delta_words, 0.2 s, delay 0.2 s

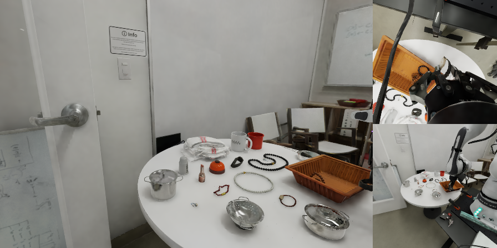R 536 286 468, -1 100 0, -44 0 -90, 35. Camera 403, 0 25 97, 100 -1 0

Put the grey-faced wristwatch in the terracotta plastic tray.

R right 30 up 13 away 73 cw 7 close 35
